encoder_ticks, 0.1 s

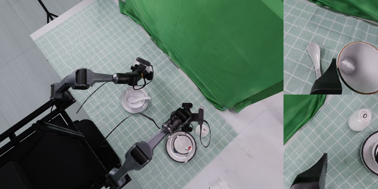R joints 3 122 -114 -13 62 49, 508 -285 159, 34 -12 -93, -64 -75 -14, 98. L joints -35 128 -105 41 53 -76, 508 99 91, 58 22 -79, 39 -92 3, 70. Camera 195 -275 1318, 16 21 -97, 79 -61 0
2081,3441,752,1899,2751,2611,98,1653,3504,854,2510,2648,1186,70

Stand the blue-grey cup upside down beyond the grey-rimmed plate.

2068,3395,766,2020,2774,2443,98,1684,3445,823,2370,2663,1256,30
